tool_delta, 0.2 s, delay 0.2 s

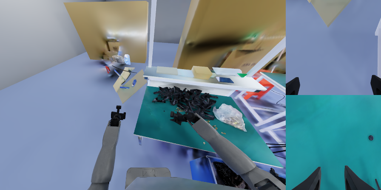R 280 734 377, -50 78 39, 34 -24 91, 29. L -245 734 438, -11 62 78, 99 17 1, 89. Base. Camera 817, 0 72 69, 100 0 0

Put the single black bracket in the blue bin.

R507502481499501500514 L500500500500500500499 B500500500
